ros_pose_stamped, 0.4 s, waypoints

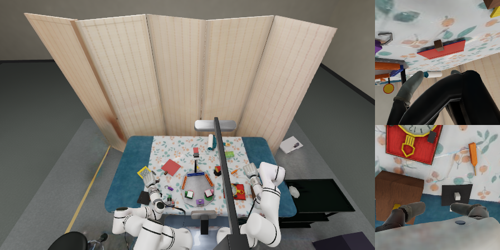R 393 -377 164, 13 -27 -96, 98 19 8, 40, tips 1 92 120, -11 129 145, -15 84 77, -31 79 71, -50 84 67. L 426 312 90, 62 -57 -54, 75 64 19, 39, tips 28 92 126, 49 124 141, 39 79 81, 55 75 68, 71 79 61. Camera -112 74 1216, 70 -1 -72, -2 -100 -1
right_pose: {position: {x: 0.3930, y: -0.3766, z: 0.1643}, orientation: {x: 0.634, y: 0.759, z: -0.061, w: 0.136}}
right_gripper: {position: 0.0396}
right_thumb: {thumb_x: 0.0007, thumb_y: 0.0922, thumb_z: 0.1204}
right_index: {index_x: -0.0108, index_y: 0.1289, index_z: 0.1449}
right_middle: {middle_x: -0.0146, middle_y: 0.0836, middle_z: 0.0775}
right_ring: {ring_x: -0.0313, ring_y: 0.0788, ring_z: 0.0711}
right_little: {little_x: -0.0499, little_y: 0.0839, little_z: 0.0668}
left_pose: {position: {x: 0.4259, y: 0.3125, z: 0.0900}, orientation: {x: 0.407, y: 0.778, z: -0.122, w: 0.464}}
left_gripper: {position: 0.0386}
left_thumb: {thumb_x: 0.0275, thumb_y: 0.0916, thumb_z: 0.1263}
left_index: {index_x: 0.0491, index_y: 0.1235, index_z: 0.1407}
left_middle: {middle_x: 0.0387, middle_y: 0.0794, middle_z: 0.0805}
left_ring: {ring_x: 0.0547, ring_y: 0.0747, ring_z: 0.0681}
left_little: {little_x: 0.0706, little_y: 0.0788, little_z: 0.0614}

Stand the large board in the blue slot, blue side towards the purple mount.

right_pose: {position: {x: 0.3961, y: -0.3983, z: 0.1857}, orientation: {x: 0.633, y: 0.759, z: -0.064, w: 0.139}}
right_gripper: {position: 0.0462}
right_thumb: {thumb_x: 0.0008, thumb_y: 0.0926, thumb_z: 0.1198}
left_pose: {position: {x: 0.4667, y: 0.2796, z: 0.0336}, orientation: {x: 0.270, y: 0.839, z: -0.144, w: 0.449}}
left_gripper: {position: 0.0365}
